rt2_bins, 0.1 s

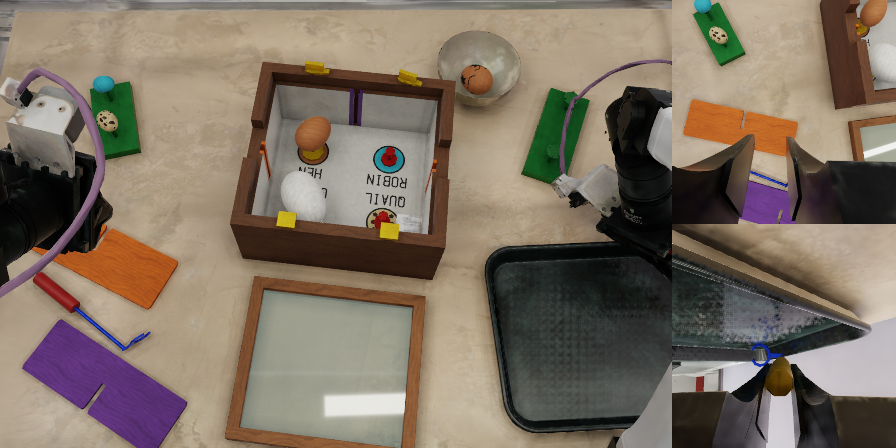R 276 -432 61, -31 -38 -87, 69 -72 8, 17. L 310 270 202, 73 -21 -65, -27 -96 0, 30. Camera 0 2 855, 40 0 -92, -1 -100 0

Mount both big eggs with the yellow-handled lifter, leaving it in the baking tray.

0 128 128 128 128 128 128 255 128 128 128 128 128 128 171
